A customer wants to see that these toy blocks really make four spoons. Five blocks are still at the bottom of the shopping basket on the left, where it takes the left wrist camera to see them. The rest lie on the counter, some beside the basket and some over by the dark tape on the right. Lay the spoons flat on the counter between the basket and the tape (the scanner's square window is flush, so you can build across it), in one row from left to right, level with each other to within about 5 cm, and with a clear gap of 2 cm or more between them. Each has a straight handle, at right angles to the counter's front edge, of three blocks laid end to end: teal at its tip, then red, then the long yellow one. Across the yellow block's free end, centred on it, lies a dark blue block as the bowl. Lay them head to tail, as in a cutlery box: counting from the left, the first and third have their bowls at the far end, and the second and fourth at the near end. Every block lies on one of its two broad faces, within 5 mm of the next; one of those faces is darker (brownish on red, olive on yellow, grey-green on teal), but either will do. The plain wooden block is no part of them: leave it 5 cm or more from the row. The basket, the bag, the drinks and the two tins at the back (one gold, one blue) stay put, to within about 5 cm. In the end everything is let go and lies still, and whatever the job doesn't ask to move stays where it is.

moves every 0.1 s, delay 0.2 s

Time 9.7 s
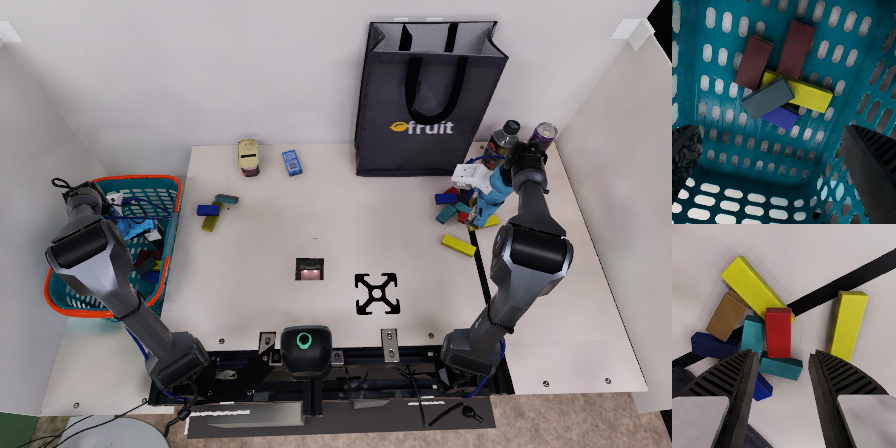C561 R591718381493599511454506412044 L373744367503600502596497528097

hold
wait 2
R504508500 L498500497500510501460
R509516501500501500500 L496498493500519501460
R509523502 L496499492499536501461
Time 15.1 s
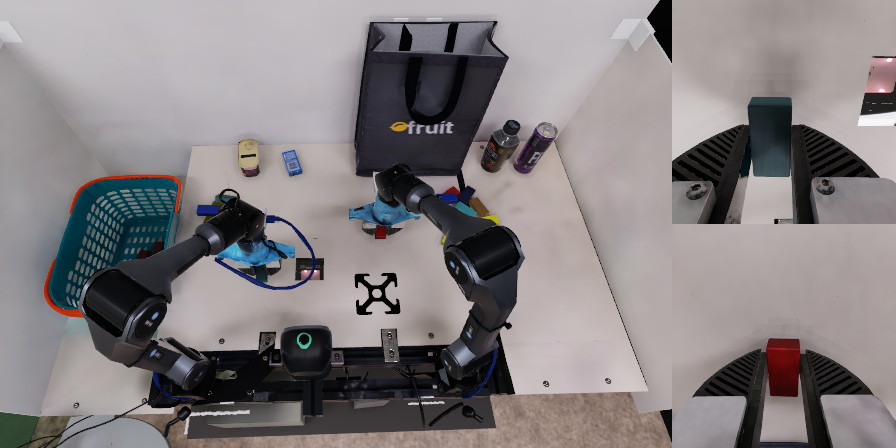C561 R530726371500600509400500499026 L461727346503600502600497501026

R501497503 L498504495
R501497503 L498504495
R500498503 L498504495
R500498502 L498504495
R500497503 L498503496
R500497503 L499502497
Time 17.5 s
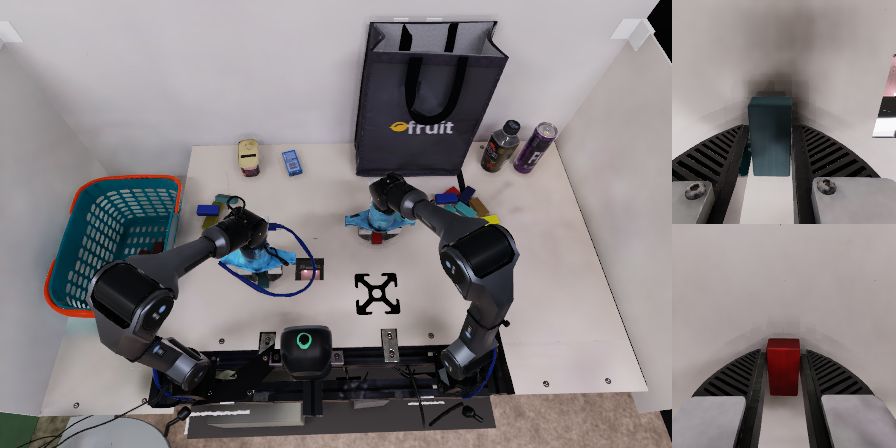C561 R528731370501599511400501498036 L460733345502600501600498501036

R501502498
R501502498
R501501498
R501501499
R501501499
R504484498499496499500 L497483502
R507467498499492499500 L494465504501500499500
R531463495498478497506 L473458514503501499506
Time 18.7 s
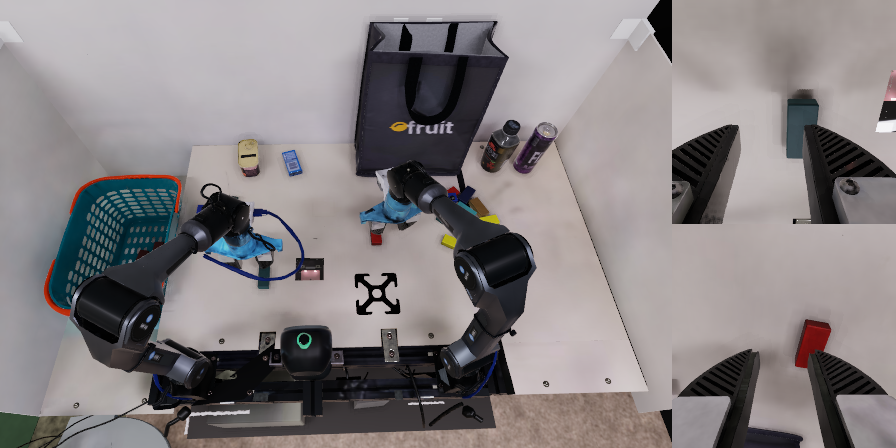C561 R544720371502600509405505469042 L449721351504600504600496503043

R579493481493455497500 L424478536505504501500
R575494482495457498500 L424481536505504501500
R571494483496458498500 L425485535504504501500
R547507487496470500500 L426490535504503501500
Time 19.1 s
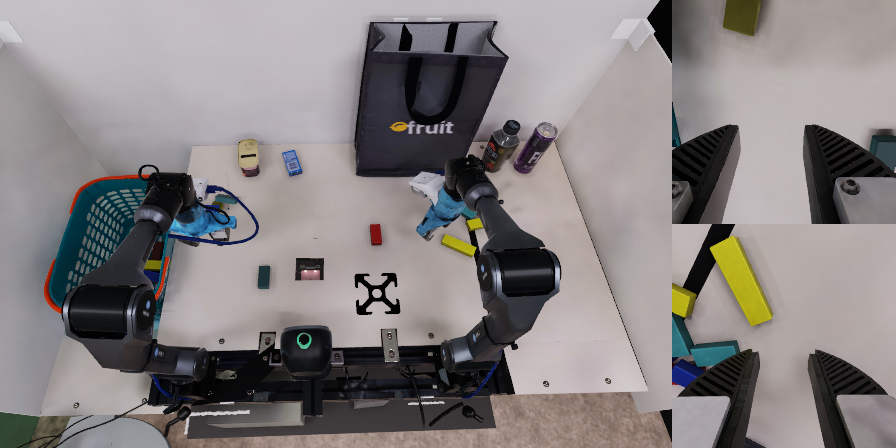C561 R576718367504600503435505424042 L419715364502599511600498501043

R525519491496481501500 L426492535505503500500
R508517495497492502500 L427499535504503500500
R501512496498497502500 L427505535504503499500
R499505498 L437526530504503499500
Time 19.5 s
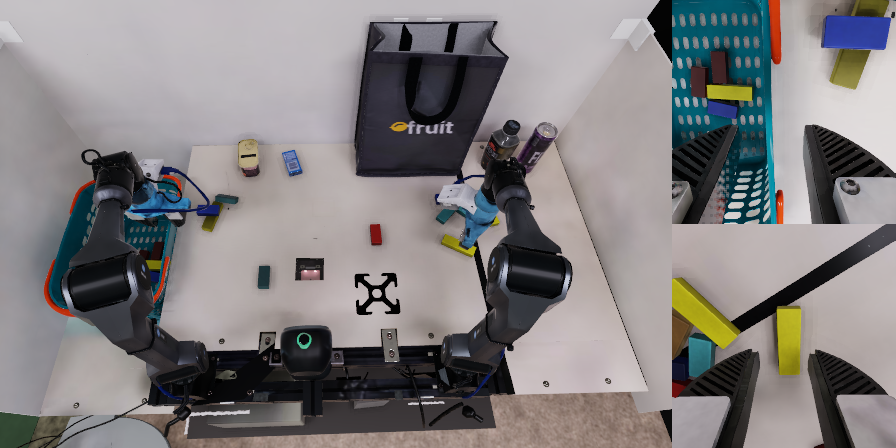C561 R586721365503600500453502412042 L397714374501599515600499500043

R498503499 L447543525505503499500
R498503498 L466562517506503500500
R498503498 L479571514507502501500
R498502498 L489575508507502501500
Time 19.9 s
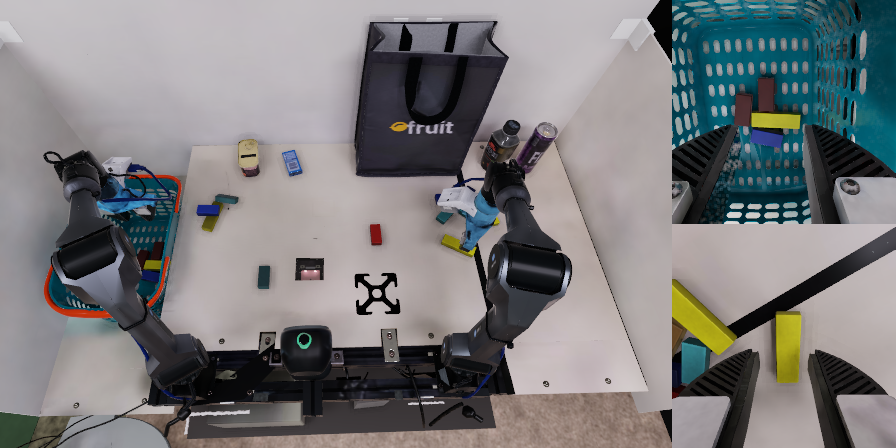C561 R586722365503600500453502412042 L378727381503598519600497498043

R498502498 L493575505506501500500
R498502498 L495560504504501500500
R498502498 L494546504503500501500
R498502498 L495524504
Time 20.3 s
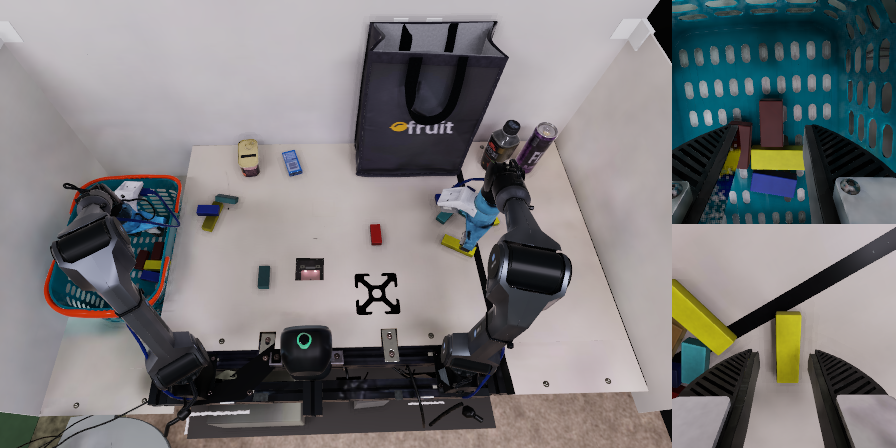C561 R586722365503600500453502412042 L377753382504597523600497496043

R498502498 L496508503
R498502498 L497500502
R498502499 L497498502
L498498501
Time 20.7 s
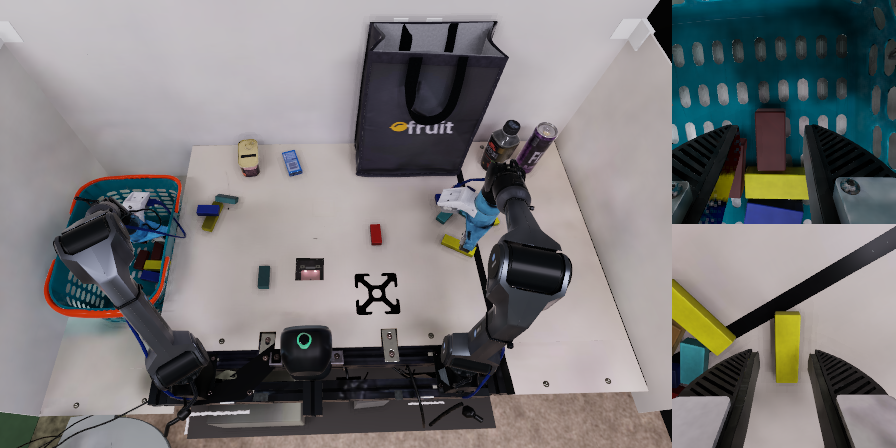C561 R586722365502600500453501412042 L376760383503597524600498495043

L498498501
L498498501
L498498501
L498498501
L498498501
L498499501
L498499501
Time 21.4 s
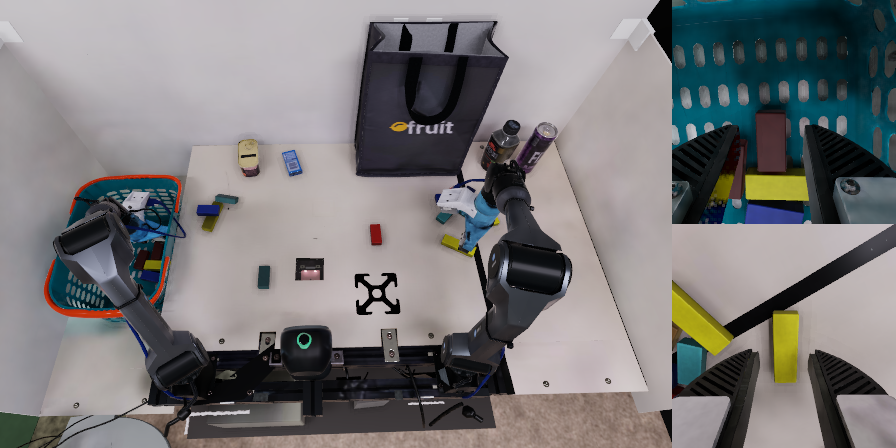C561 R586722364502600500453501412042 L376760383503597524600498495043

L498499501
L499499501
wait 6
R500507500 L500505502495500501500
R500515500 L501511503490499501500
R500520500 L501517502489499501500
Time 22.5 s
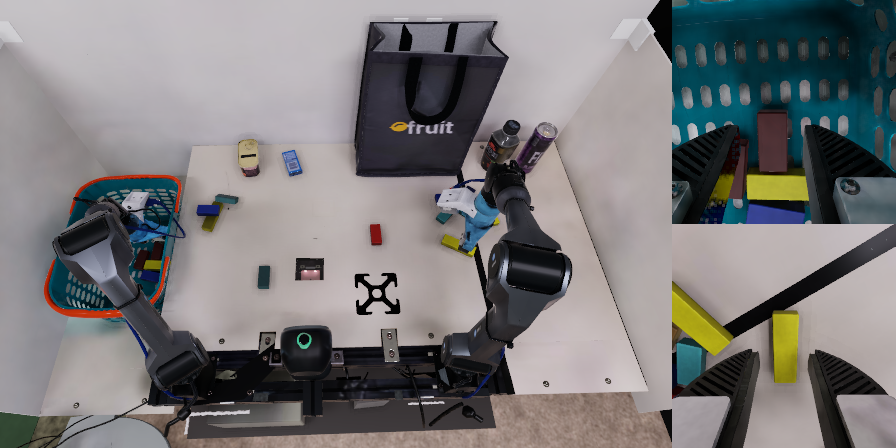C561 R586723364502600500453501412042 L375760384503597525600498496043

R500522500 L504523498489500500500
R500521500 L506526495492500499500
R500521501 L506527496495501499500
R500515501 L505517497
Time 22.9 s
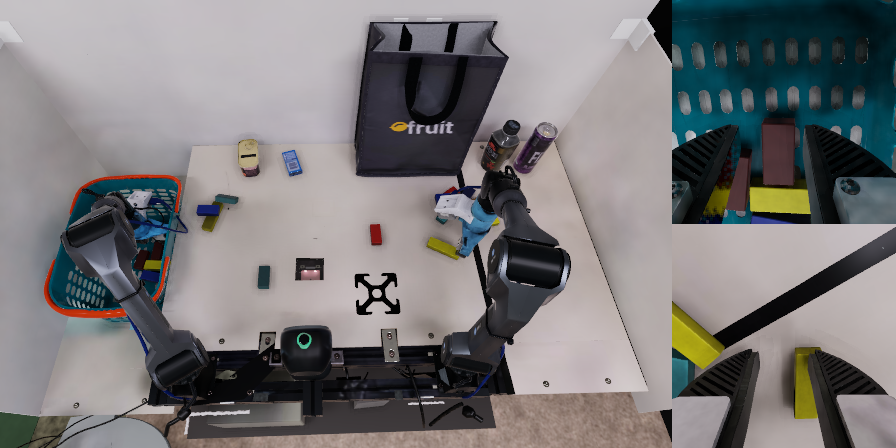C561 R586729364502600499453500412043 L375767384502599514600498498043

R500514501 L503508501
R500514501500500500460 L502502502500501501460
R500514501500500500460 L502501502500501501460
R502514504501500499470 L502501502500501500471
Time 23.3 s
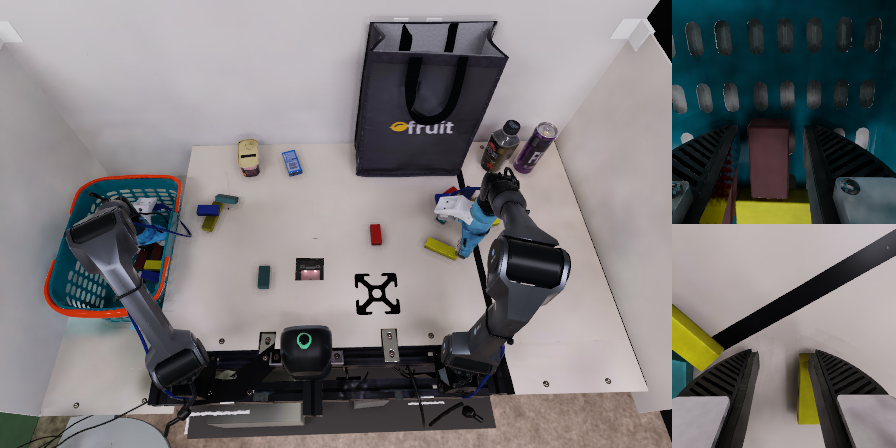C561 R585729363501600499453499412030 L375770383503599513600497498030

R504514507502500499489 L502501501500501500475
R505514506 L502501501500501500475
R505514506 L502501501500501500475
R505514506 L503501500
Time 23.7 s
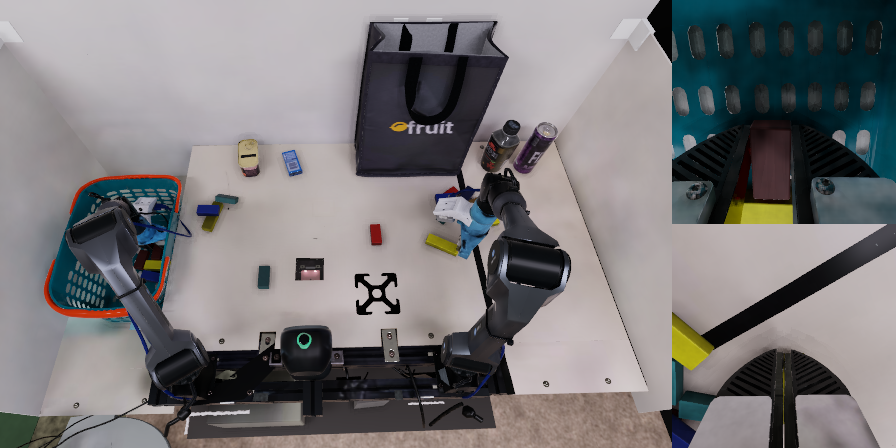C561 R585729363500600498453499411000 L375770383502599514600498498026

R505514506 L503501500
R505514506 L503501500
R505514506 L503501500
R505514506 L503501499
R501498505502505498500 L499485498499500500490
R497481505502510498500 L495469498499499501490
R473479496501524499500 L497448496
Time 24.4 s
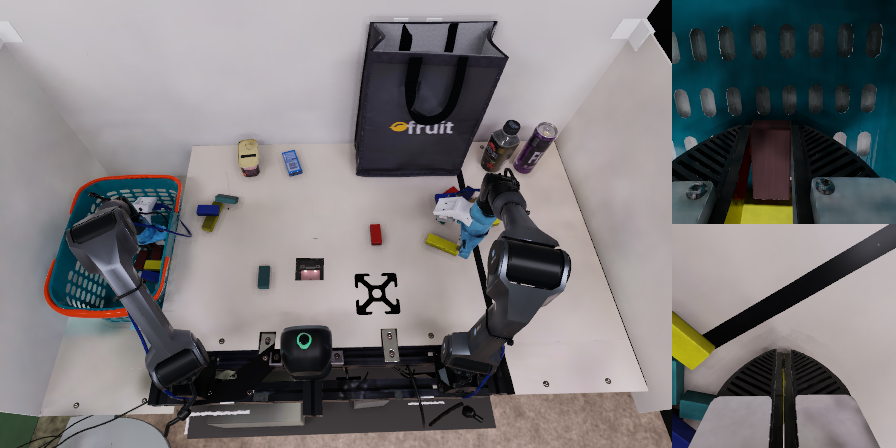C561 R585729363500600499453499412000 L375770384502599514600498498026

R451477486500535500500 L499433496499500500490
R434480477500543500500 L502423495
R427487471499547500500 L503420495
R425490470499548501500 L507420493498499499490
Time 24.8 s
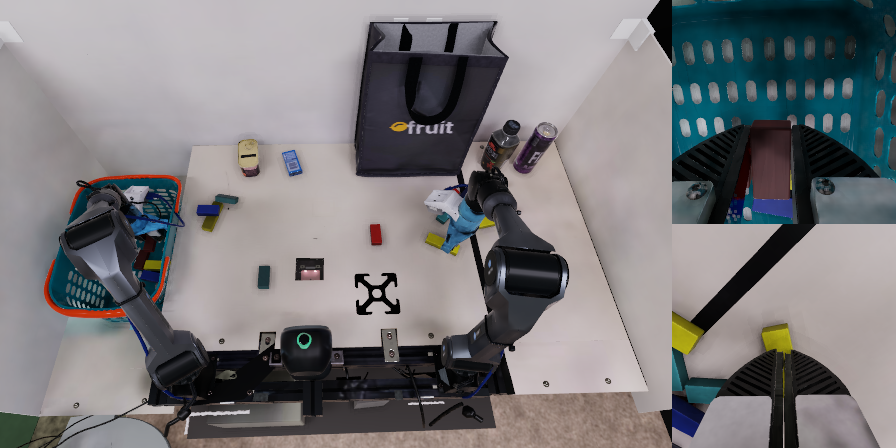C561 R571724360501600500428501431000 L375751384502599515600499497026

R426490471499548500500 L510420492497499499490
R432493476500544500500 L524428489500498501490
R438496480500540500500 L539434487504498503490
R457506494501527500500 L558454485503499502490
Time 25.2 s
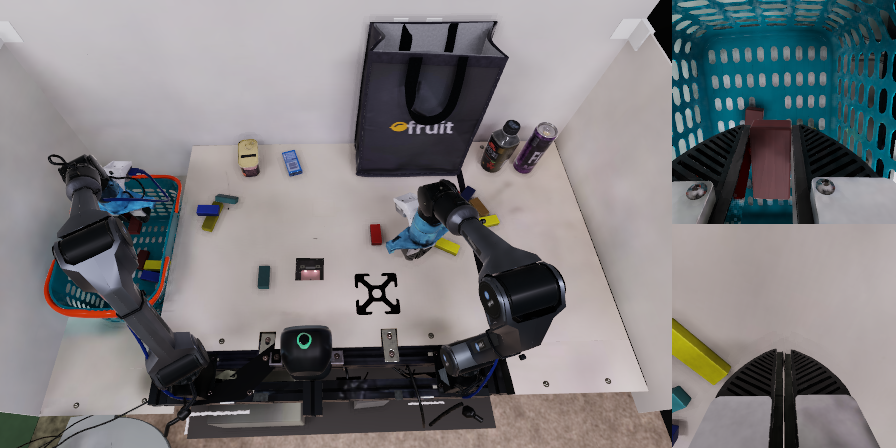C561 R544722350501600498403500475000 L377725383502599516600498499026

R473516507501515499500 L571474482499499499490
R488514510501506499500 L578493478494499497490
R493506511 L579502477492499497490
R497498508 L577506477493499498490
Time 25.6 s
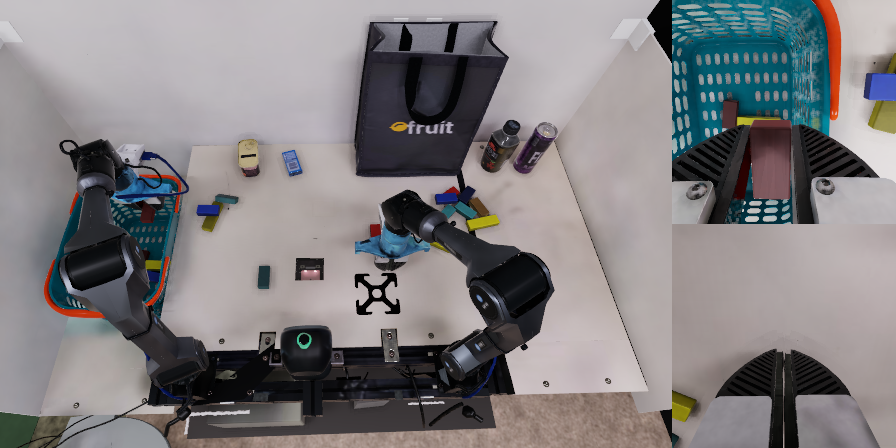C561 R533727347502600496400502498000 L398712381501598520600499499026

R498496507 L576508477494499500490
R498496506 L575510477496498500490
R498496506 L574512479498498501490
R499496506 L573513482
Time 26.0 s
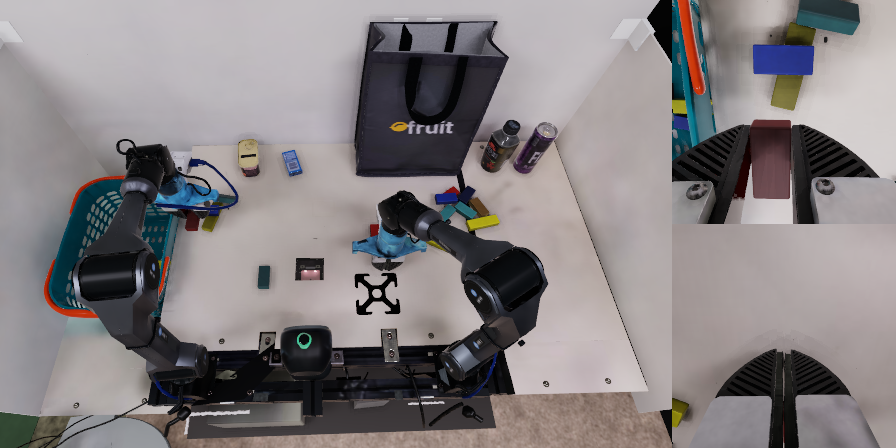C561 R532727348502600496400502498000 L428715375504599513600496499026

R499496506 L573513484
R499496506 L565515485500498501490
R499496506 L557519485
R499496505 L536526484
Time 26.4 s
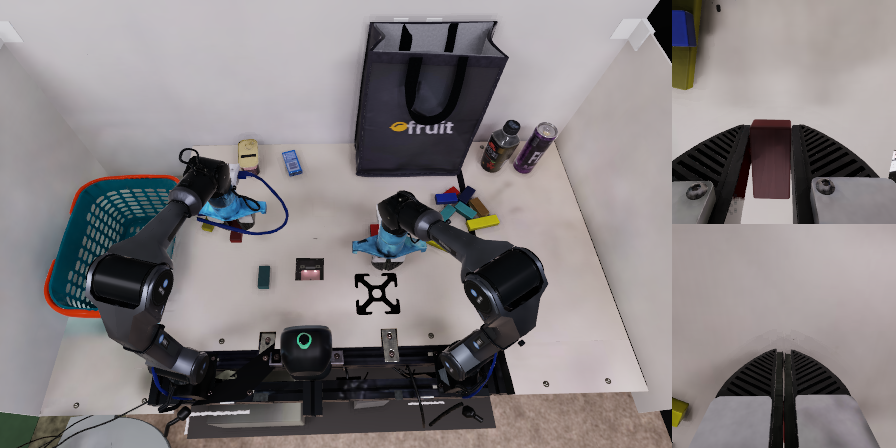C561 R532727348502600496400502498000 L451718371504599513600496499026

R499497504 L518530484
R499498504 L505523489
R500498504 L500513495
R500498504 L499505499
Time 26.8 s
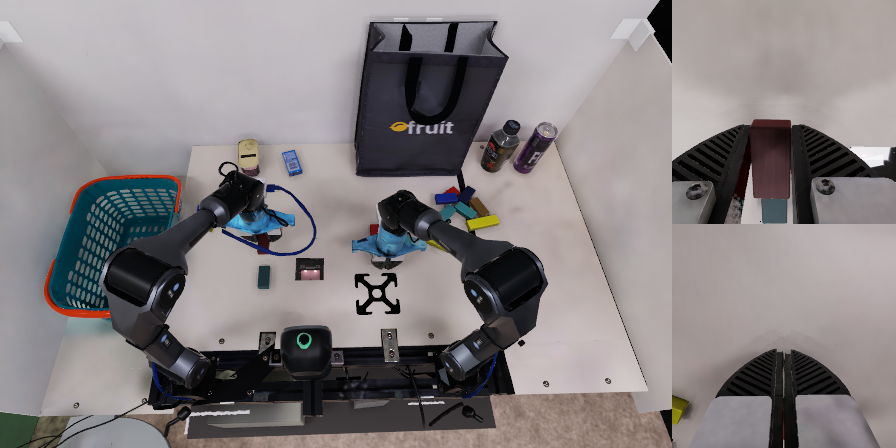C561 R532727348502600497400502499000 L460726366504599512600496501026

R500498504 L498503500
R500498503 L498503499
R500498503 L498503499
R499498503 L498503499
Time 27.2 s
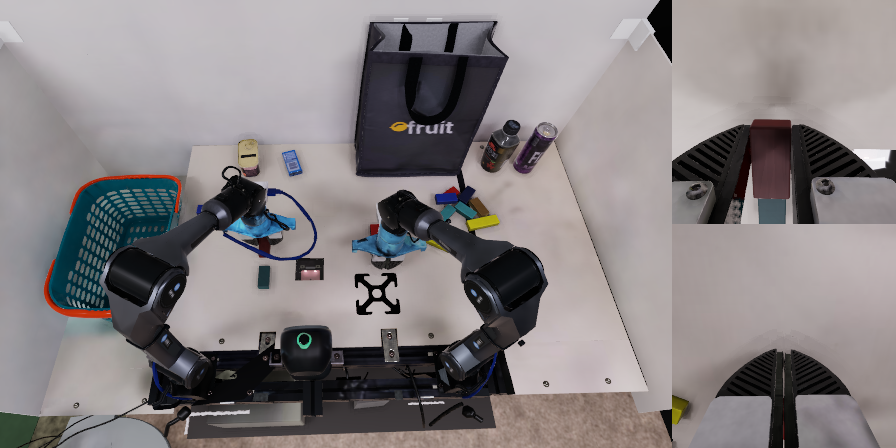C561 R532727348502600497400502499000 L460726366504599513600496502026

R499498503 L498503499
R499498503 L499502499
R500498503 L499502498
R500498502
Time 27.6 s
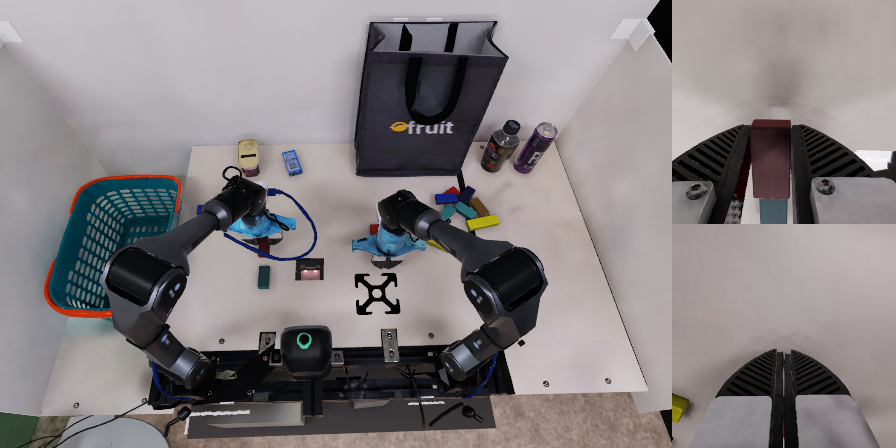C561 R532727348502600497400502499000 L460727366503599513600497501026

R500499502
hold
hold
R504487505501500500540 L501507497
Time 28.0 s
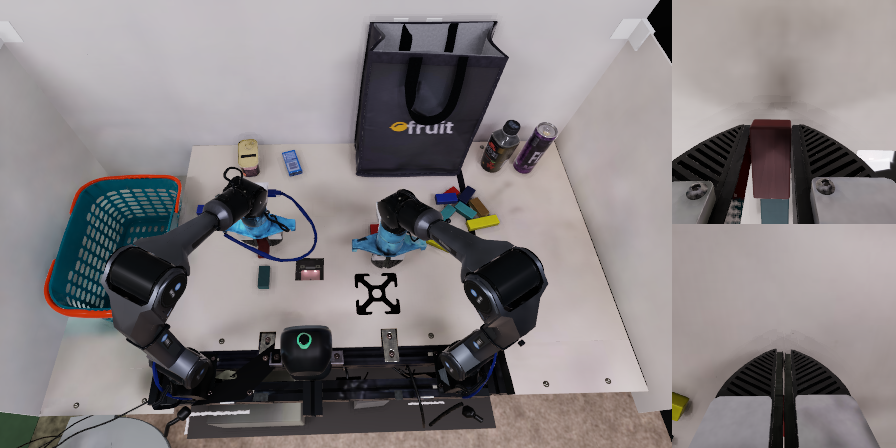C561 R532726349502600498400502499005 L460727366502599513600498501026

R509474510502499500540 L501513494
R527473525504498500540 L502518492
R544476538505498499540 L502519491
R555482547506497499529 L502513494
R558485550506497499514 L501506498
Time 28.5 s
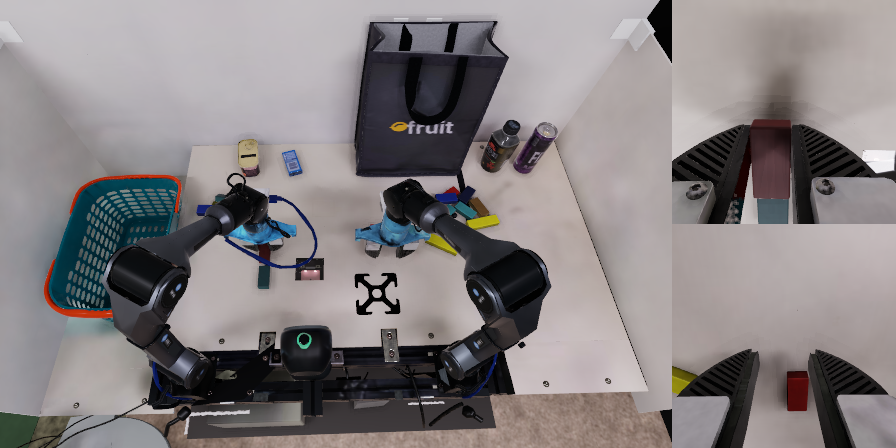C561 R537720357500600502400500499058 L460732363502599512600498501026

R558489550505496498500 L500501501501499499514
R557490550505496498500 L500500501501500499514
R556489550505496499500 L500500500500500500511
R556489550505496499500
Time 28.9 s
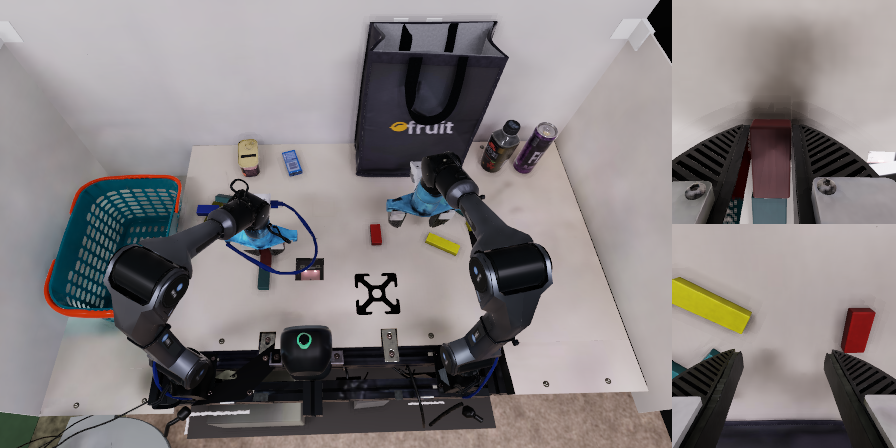C561 R555716376501599511400501497072 L461734362502599513600498501036

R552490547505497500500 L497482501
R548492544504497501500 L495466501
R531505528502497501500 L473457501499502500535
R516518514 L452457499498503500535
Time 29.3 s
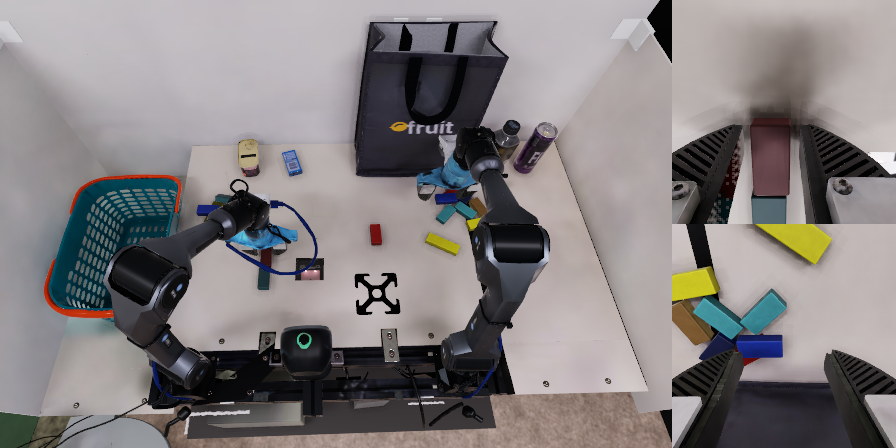C561 R574713394502599517400503495072 L461731363502599513600498501038

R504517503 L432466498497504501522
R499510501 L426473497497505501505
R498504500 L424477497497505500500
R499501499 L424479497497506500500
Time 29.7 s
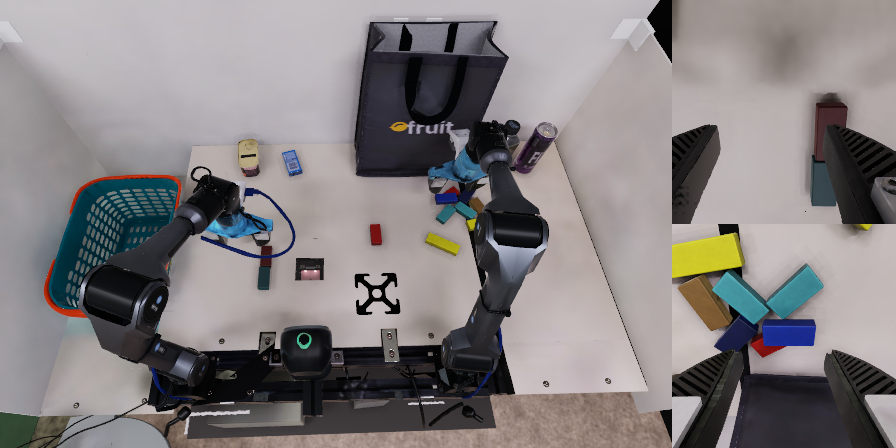C561 R578718398501599517400502493072 L441720362501599511600499498072

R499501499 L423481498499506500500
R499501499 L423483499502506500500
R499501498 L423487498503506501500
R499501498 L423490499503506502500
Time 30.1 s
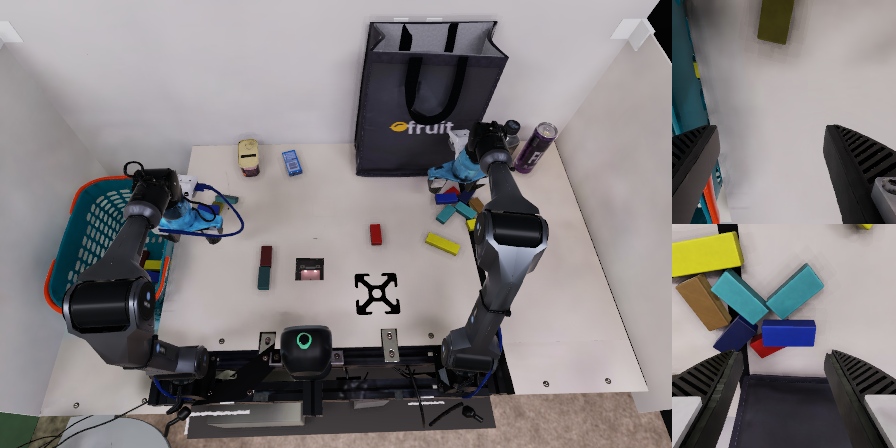C561 R578718398501599517400502493072 L414715361500600509600500494072

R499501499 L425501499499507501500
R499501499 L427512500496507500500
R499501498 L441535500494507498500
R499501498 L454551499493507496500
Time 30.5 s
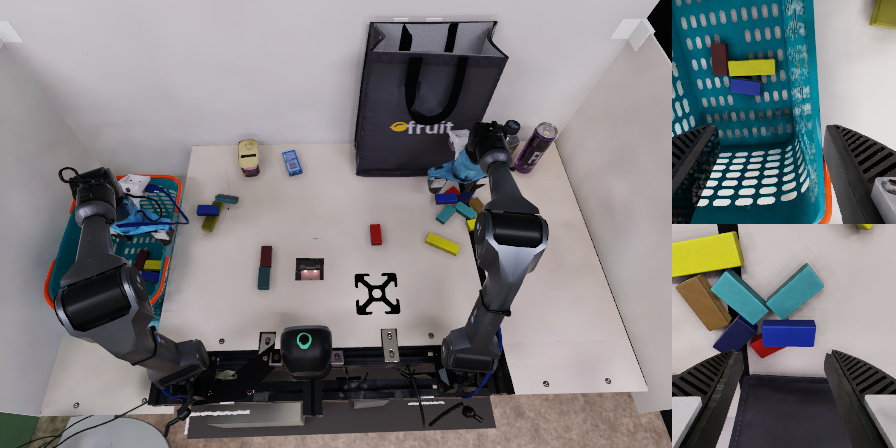C561 R578718398501599517400502493072 L385717359499600508599502488072

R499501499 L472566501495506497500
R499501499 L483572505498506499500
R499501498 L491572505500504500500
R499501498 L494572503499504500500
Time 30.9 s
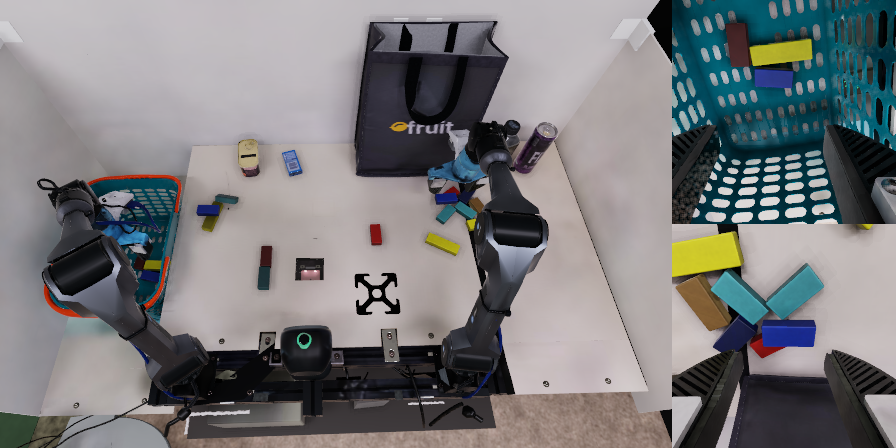C561 R578718398501599517400502493072 L376739359502600501598498481072

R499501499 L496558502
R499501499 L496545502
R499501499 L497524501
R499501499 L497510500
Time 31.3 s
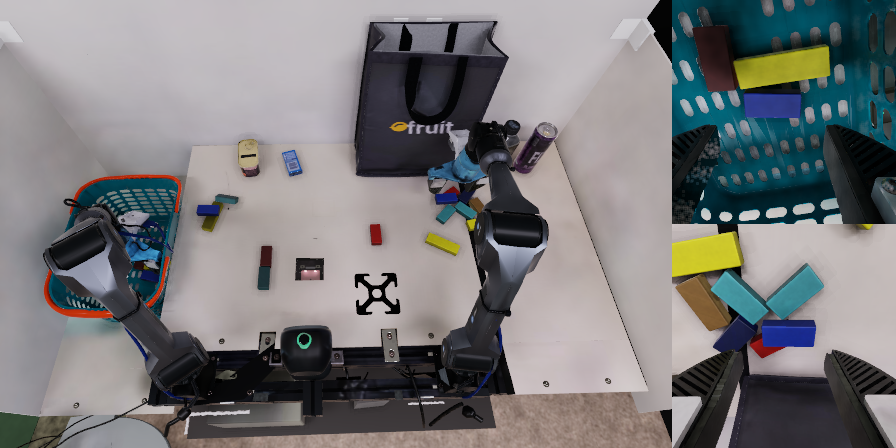C561 R578718398501599517400502493072 L376757359502600499598497479072

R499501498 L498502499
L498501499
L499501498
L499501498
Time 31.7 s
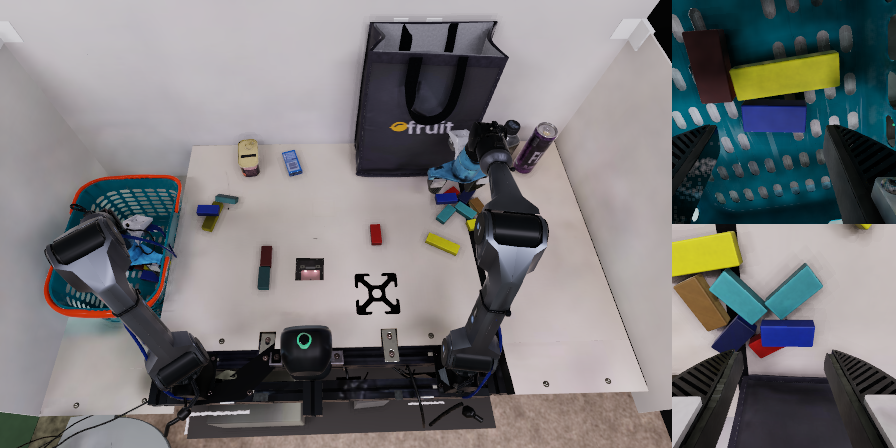C561 R578718398500599517400502493072 L375760360502600500598498479072

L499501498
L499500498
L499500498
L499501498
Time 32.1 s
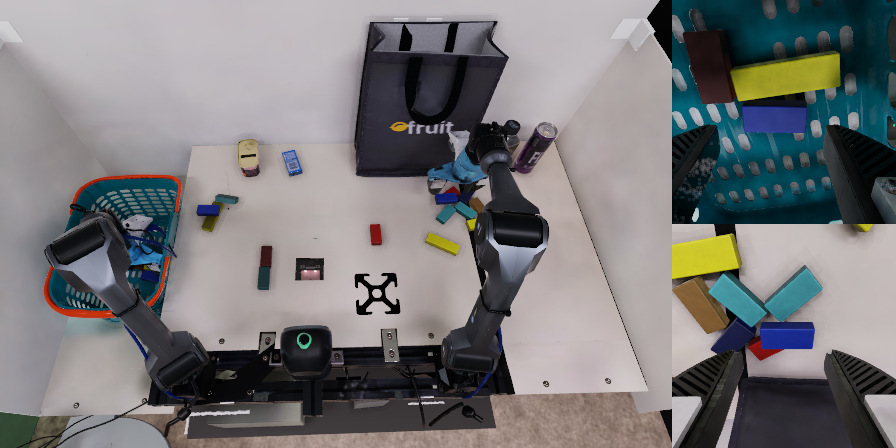C561 R578719398500599516400501493072 L375760360502600500598498479072

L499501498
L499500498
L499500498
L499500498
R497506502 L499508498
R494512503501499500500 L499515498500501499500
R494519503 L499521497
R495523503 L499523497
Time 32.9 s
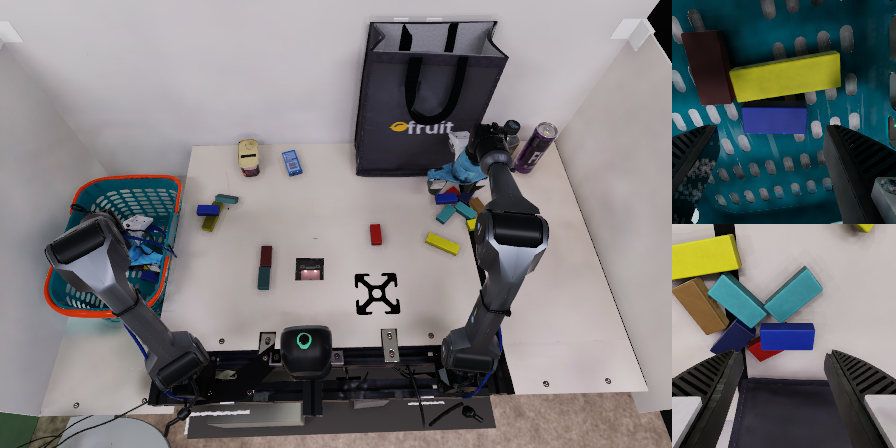C561 R578720398500599517400501493072 L375762360502600500598498478072

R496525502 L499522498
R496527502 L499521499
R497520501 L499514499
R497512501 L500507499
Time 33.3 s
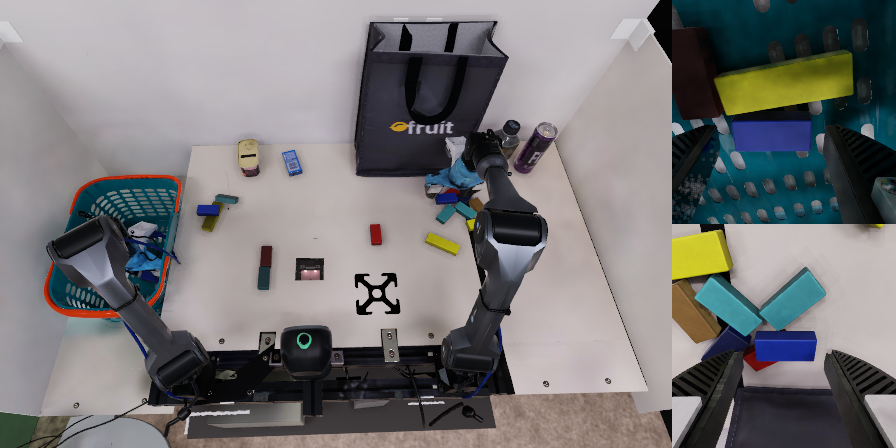C561 R577726399500598518400501492072 L375769359502600500597498476072

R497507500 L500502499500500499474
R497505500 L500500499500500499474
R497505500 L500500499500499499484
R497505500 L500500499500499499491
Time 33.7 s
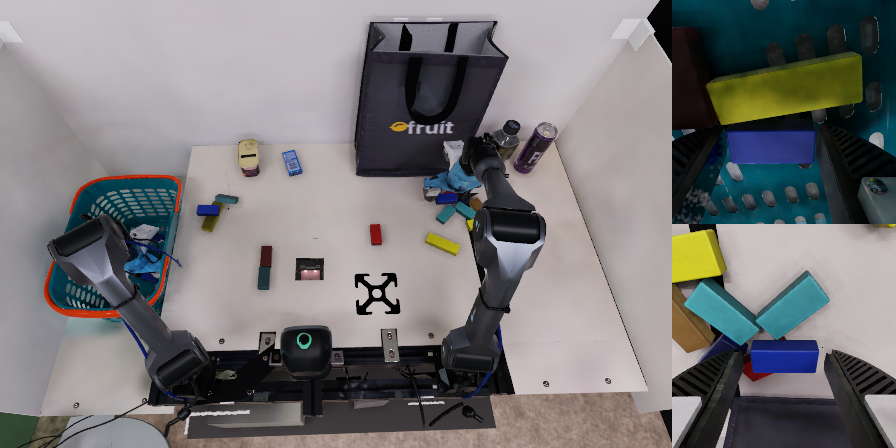C561 R577728399500598518400501492072 L375771359502600500597498476056

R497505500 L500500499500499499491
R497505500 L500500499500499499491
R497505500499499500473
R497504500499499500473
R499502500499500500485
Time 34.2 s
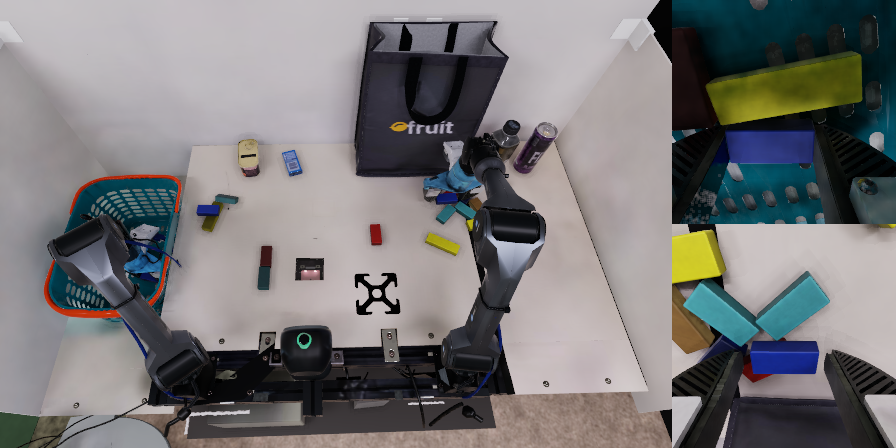C561 R577729399500598518400501492058 L375771359502600500597498476056

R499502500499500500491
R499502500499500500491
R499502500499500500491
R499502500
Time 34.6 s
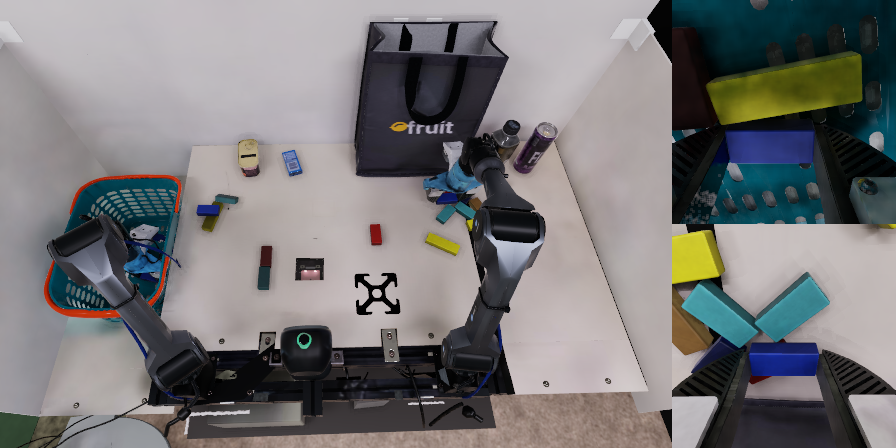C561 R577729399500598518400501492055 L375771359502600500597498476056

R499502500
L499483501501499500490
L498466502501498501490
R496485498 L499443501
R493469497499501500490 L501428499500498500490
